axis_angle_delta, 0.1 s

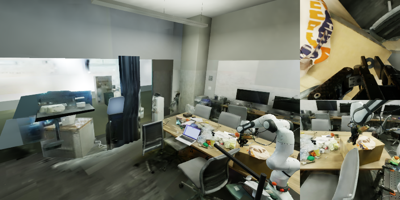R 548 -88 183, -3 0 -100, 21 98 0, 19. Camera -878 1262 1215, 96 -12 -26, -12 -99 0

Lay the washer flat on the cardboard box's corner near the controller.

position: 1.0 -0.7 -2.6; rotation: 0.99 -0.15 -0.04 0.2; gripper: 0.0
